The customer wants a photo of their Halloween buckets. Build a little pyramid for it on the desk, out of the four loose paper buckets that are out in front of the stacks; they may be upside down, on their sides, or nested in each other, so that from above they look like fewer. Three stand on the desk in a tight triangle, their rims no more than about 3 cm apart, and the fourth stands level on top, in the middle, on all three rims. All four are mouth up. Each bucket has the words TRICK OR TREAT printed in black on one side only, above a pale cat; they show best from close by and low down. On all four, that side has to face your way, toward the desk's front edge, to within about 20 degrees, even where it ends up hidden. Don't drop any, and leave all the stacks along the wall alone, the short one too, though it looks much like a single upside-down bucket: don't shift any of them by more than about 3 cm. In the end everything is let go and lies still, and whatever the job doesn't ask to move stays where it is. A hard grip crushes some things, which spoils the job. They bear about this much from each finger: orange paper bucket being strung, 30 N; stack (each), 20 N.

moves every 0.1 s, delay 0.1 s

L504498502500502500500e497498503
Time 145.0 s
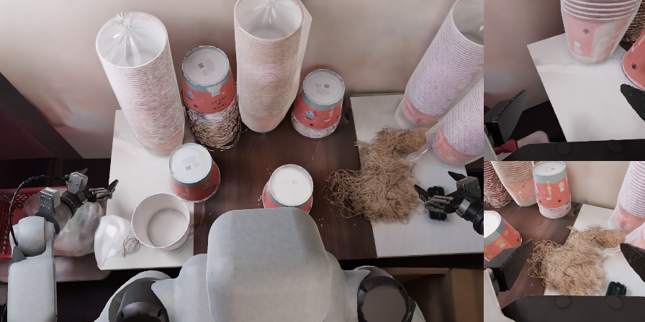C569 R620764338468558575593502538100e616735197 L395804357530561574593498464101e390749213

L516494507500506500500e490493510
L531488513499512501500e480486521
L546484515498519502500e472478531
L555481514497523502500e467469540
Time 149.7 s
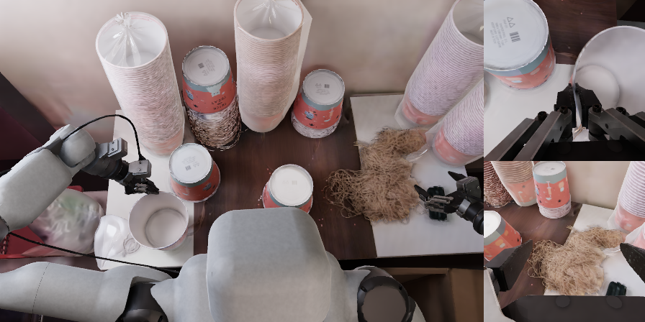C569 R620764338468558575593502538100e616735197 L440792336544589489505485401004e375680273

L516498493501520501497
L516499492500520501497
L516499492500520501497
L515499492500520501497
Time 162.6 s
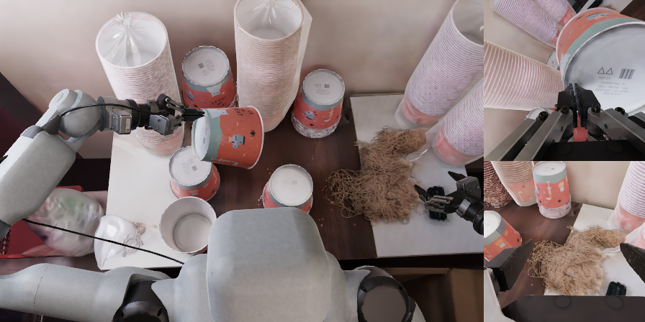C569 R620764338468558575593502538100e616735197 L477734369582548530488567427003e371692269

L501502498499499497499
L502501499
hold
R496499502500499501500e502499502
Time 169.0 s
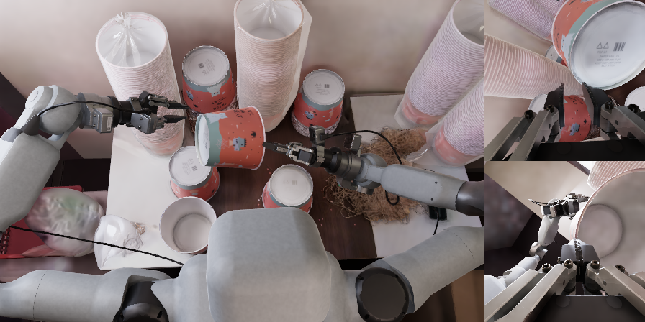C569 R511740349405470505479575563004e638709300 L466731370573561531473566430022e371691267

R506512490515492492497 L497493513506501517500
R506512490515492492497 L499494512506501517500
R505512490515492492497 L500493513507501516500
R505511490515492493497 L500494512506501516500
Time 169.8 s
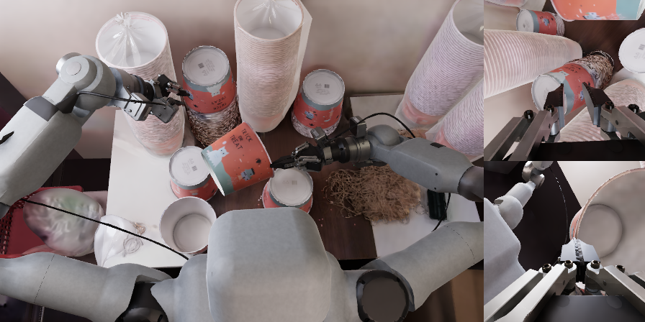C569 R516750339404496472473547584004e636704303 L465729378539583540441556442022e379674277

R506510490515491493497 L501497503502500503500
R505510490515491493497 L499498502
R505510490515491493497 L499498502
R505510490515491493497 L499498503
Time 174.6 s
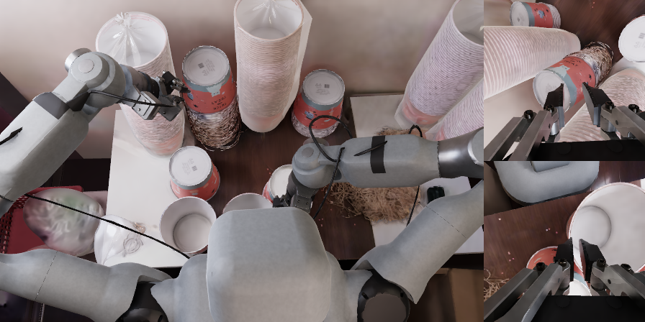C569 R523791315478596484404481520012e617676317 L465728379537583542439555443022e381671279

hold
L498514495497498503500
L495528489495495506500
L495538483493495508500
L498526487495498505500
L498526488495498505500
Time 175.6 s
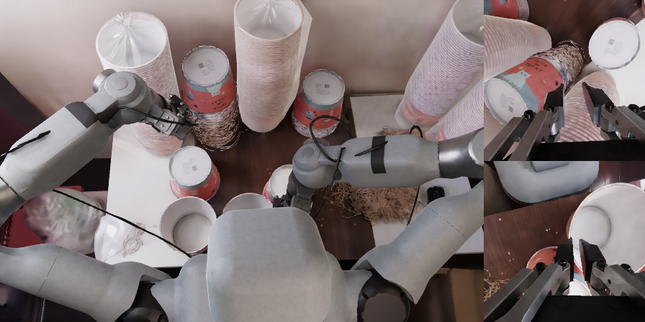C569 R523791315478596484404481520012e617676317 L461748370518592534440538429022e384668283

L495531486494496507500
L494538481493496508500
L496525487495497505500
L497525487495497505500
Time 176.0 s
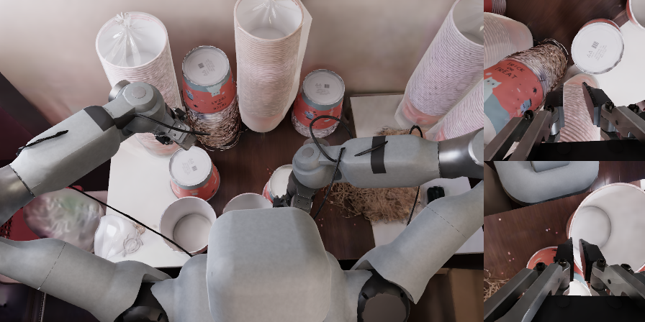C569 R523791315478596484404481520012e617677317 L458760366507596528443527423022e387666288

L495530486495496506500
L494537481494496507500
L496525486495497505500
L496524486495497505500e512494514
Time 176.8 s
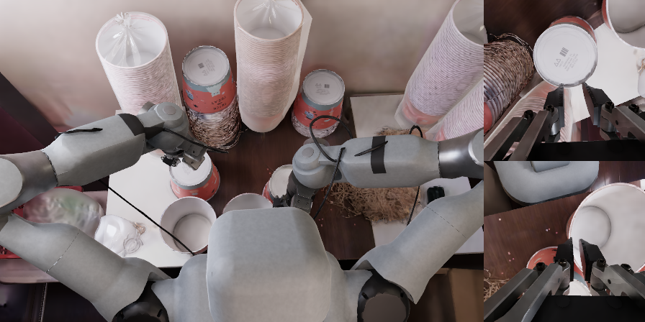C569 R523791315478596484404481520012e617676317 L454780356491598517449510414022e395664298

L497519489497498504500
L496518488496498504500e515494512
L497515490497498503500e515492510
L496511494498498503500
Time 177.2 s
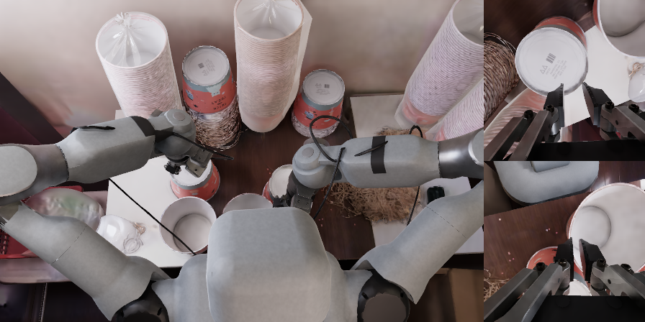C569 R523791315478596484404481520012e617676317 L453786353486598513452504413022e399663303

L497509494498499502500
L498509495498499502500
L498508495e512493506
L499508495498499501500e514491506
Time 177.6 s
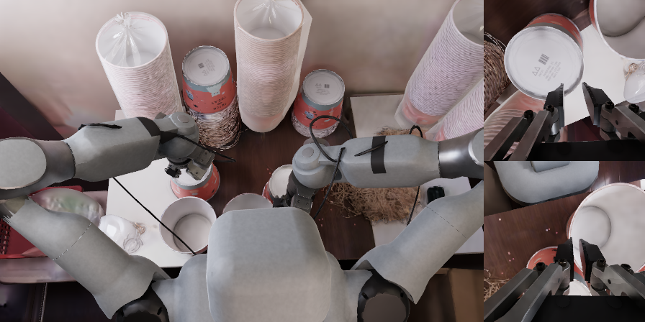C569 R523791315478596484404481520012e617676317 L453789351483598511453502411022e402662305

L497507495498499502500
L498505497
L499503498
L499501499e505496501
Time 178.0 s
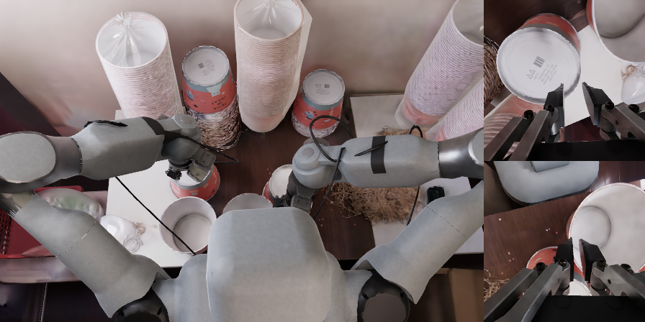C569 R523791315478596484404481520012e617676317 L452791350482598509454500411022e405660306

Le505495500
hold
hold
hold
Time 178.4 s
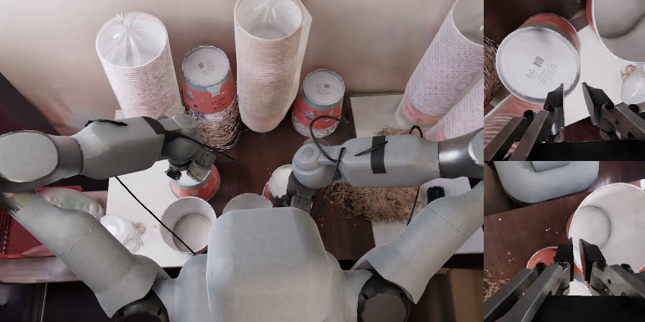C569 R523791315478596484404481520012e617676317 L452791350482598509454500411022e406660307

L500516496
L499530494
L498525491
L499518494e513498510
L501516499e517495511
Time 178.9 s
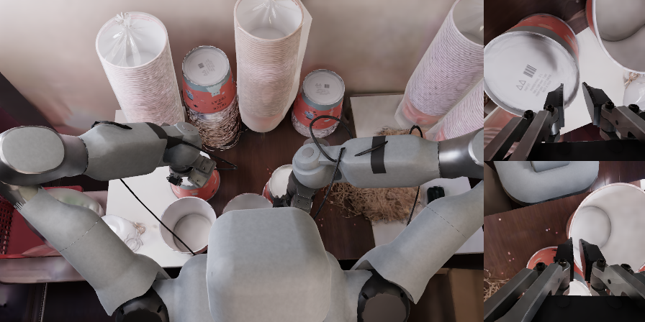C569 R523791315478596484404481520012e617676317 L452800349482598509454500411022e407663311

L498510499500500501478
L498504499500500501478
L498502497499500501487
L499501498
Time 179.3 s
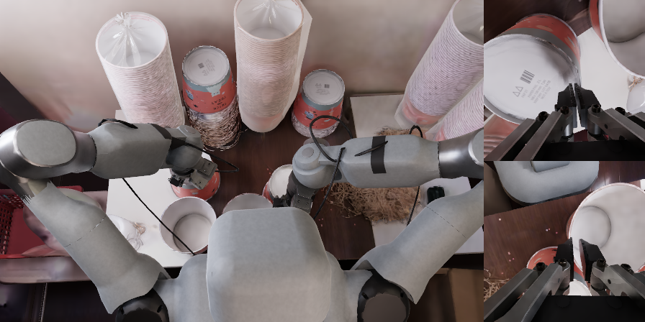C569 R523791315478596484404481520012e617676317 L452802349481598510454500411003e410662313

L499501498
L499501498
L499491498
L499481498
L501464502
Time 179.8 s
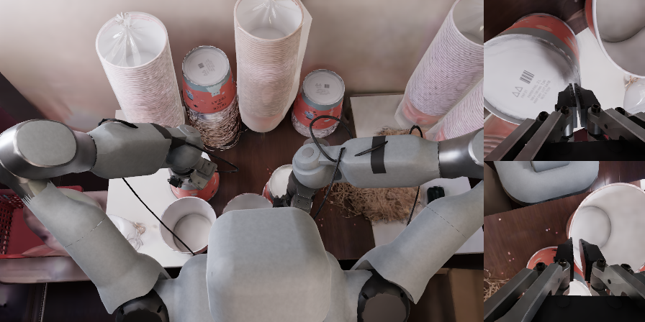C569 R523791315478596484404481520012e617676317 L451799348481598508454498411003e411659310

L502452504e504466468
L503466506e506474477
L500486506
hold
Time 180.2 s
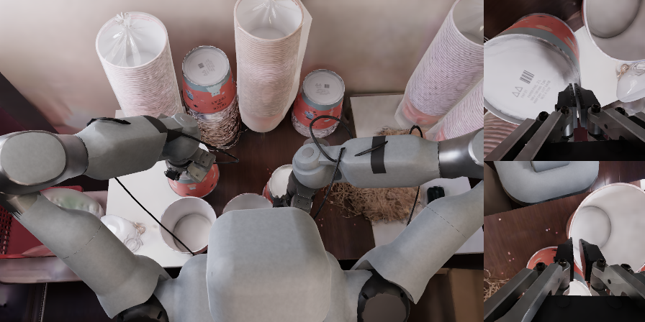C569 R523791315478596484404481520012e617676317 L451787349481598509454499411003e411652304

hold
hold
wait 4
R512497507498503504510 L506494502498499494499
R524493515497505509510 L511489503496498489499
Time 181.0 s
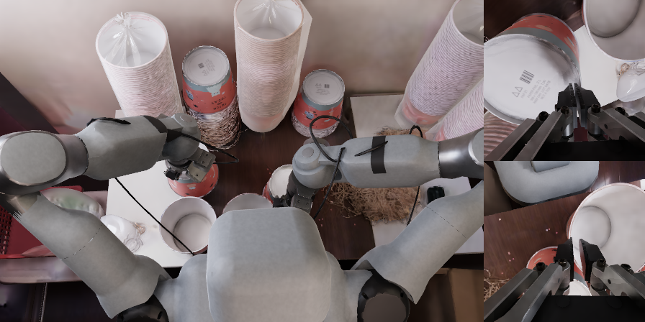C569 R526790316474595483405477521017e624680310 L453786348486599506454499411003e409652302

R530493522496508510507 L511485508497496488499
R527487522497507509500 L511485506497496489499
R525482523498507508500 L510486505496497489499
R523479524498507509500 L509486504496497488499
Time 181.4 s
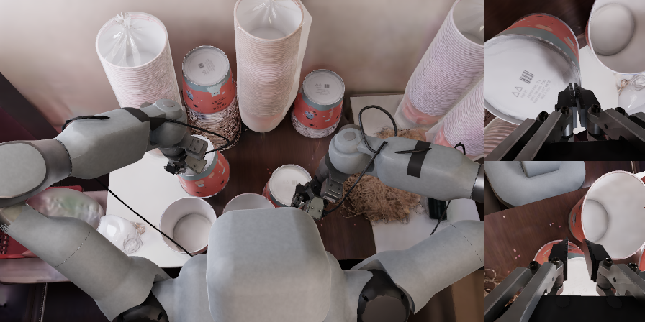C569 R536784323460590481411466530021e636687295 L458781349502600500458501409003e403655298

R515487517499505506500 L505490505498498492499
R513484516499504504500 L504490503498498493499
R513476515499503506500 L507487501496497490499
R516471523500505507500 L507485502496497488499
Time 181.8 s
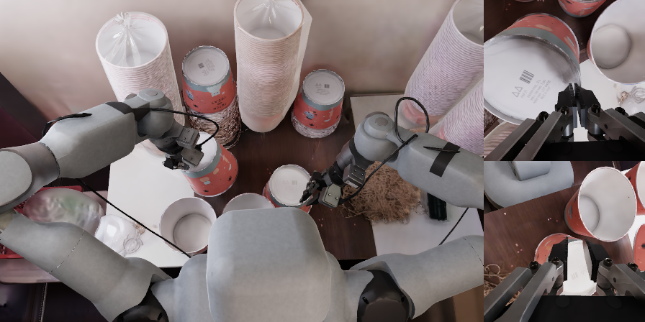C569 R542776329451585481416460535021e641691286 L461776349516599495461501408003e398658295

R511481517500504504500 L504490503498498493499
R508480515501504504500 L504491501497498493499
R508473514500503505500 L507488499496498490499
R509466519501504506500 L507487500495497488499
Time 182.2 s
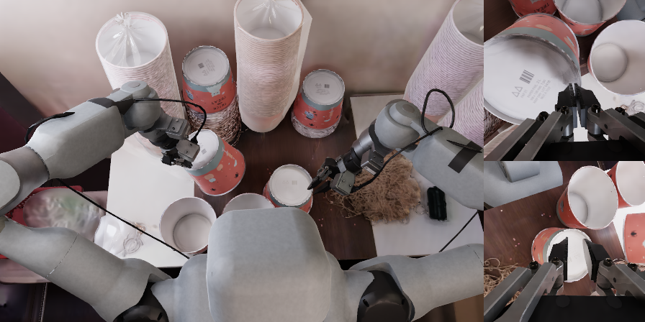C569 R545766334445582483420454539021e643694281 L464772349528595490463501407003e393661292

R507478515501503504500 L504492501497498493499
R505477512501503504500 L503493500497498493499
R504471511500503505500 L507490496496498490499
R505464515502503506500 L507489496495497489499
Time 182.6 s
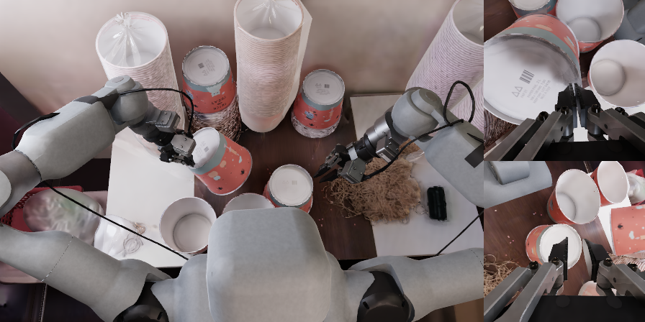C569 R547755338439578486425449542021e644695278 L467768347540590486465501406003e389665290

R504477511502502504500 L504493498497498493499
R502476510501502504500 L504494498497498493499
R500469508500503505500 L507491495495498490499
R501463512502503506500 L507490495494498488499
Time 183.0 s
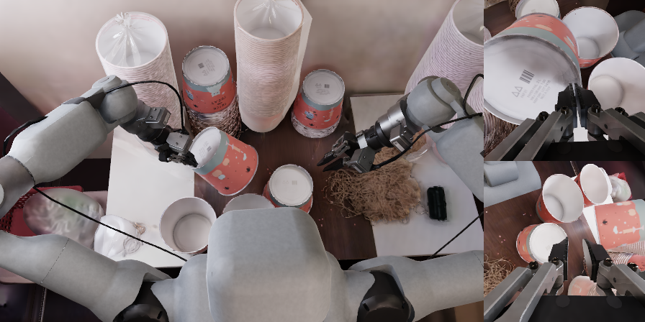C569 R547744341433573488430443544021e645695276 L470764345552583482468499405003e386669289

R501476508502502504500 L504494498497499493499
R498477506501502504500 L504494498497499493499
R494469503500502506500 L507491495495498490499
R493463505501502506500 L506491494494497489499
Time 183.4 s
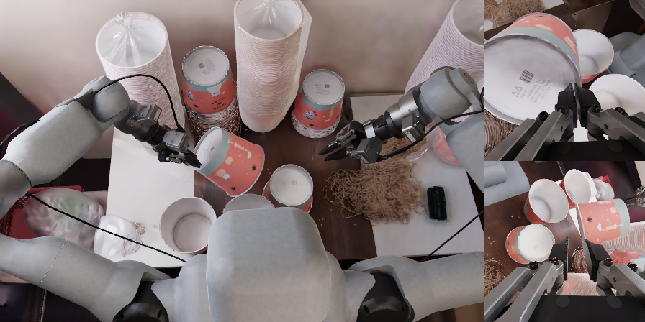C569 R545732343427568491436437545021e645694276 L472761343562575478469497405003e384672288

R496477504501501503500 L503495496497498493499e498502498
R492478501500500503500 L504494496497499493499e499502499
R486472499499500504500 L506492494495499491499
R484466499500500505500 L507492493494498489499
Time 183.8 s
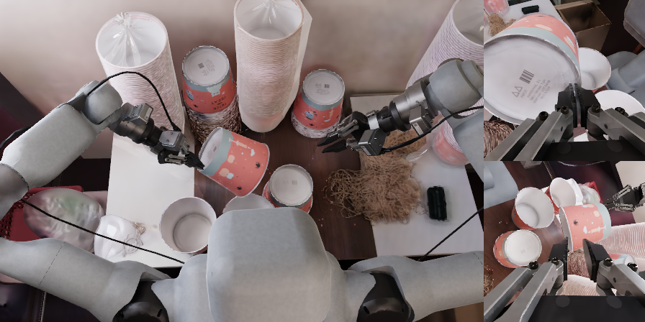C569 R542723343424564490439434545021e644693276 L475758341570567475470496405003e382674287

R490478500500500503500 L504495496496498493499
R489479499499500503500 L504495496496499493499
R484473497498500504500 L507492494495499490499
R481468497499500504500 L507492493495498489499
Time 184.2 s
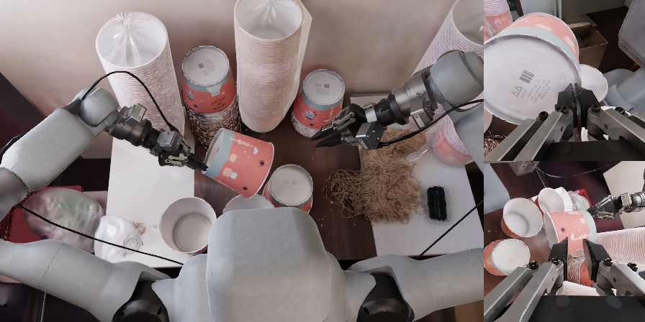C569 R535711342420559489444431546021e643689278 L478754339580554473471493404003e380678287

R489479499 L504495495497498493499
R489479498499499502500 L505494494496499492499
R484473496498499503500 L508491492495499490499e499505502
R481469495498499504500 L507493492494498489499e498507501
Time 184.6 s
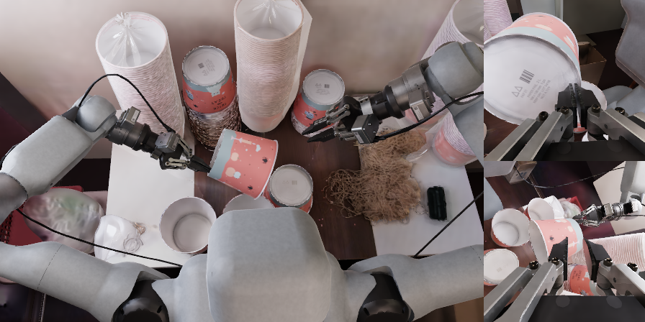C569 R529701340417555487446430547021e641685280 L481750337587541472472492404003e379682286

R488479497 L504497494496499493499
R496493501 L507494491494499490499
R499499501 L512487488492498485499
L513487485491498483499
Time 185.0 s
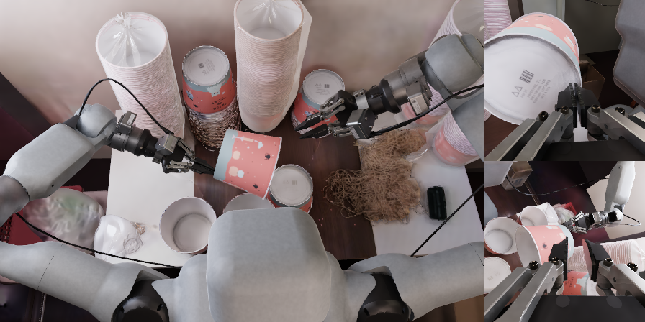C569 R527698339416553486447429547021e640682281 L484747334592526471473489404003e378685287

L514487485491498483499
L514486484490498483499
L514486483490498483499
L513487485491498484499
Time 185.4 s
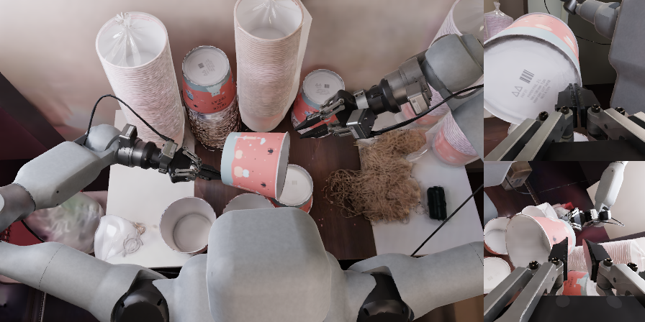C569 R527698339416553486447429547021e640682281 L491740328596496473473483405003e376693288

L512489486492499486499
L510491489494499489499e496520500
L505495493497500494499e496517496
L503495495497499495499
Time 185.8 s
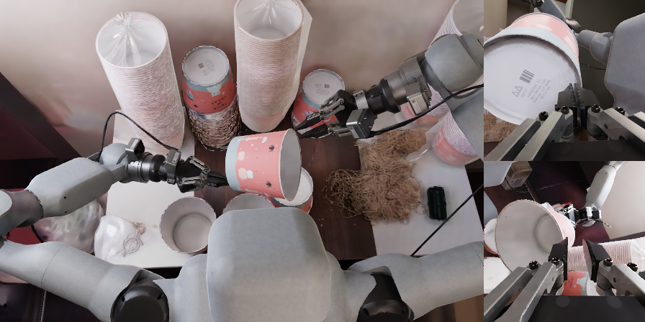C569 R527698339417553486447429547021e640682281 L494737324595483475472480406003e376698289

L504494495497499495499
L505495494497500495499
L504496496497500496499
L503497496498500496499e497514496
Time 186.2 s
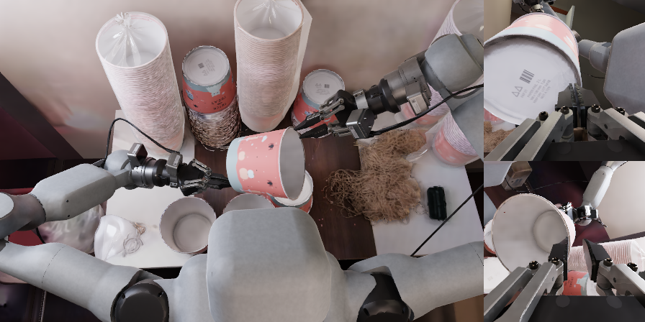C569 R527698339417553486447429547021e640682281 L496734323594475476471478407003e375702288

L503497496498500496499e496516493
L502497497498499496499
L503497497498499497499
L502497497
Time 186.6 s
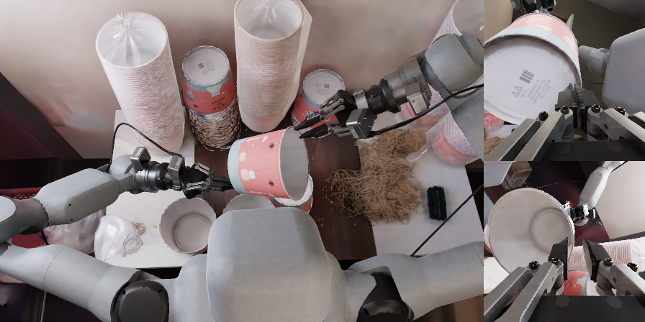C569 R527698339416553486447429547021e640682281 L497733322593471478471478407003e375705288

L501498498
Le499506497
Le499506497
hold
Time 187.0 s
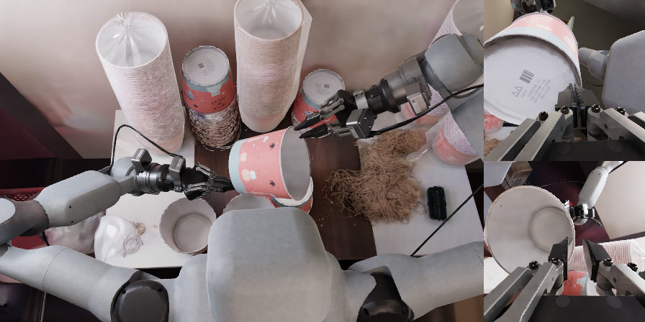C569 R527698339416553486447429547021e640682282 L497733321593470478471477407003e374706287

hold
hold
R493506502
R488512504499499500500
R487515501
